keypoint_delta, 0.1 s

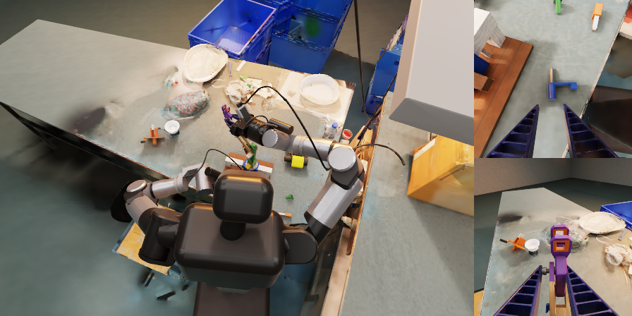R -27 893 701, -70 28 66, 68 -1 73, 33. L 43 1165 451, 63 77 7, 9 2 -100, 35. Camera 1221, 1 87 49, 100 -1 0

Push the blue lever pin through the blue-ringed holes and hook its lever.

R500500500523500524478500476 L508518501498501502499503493
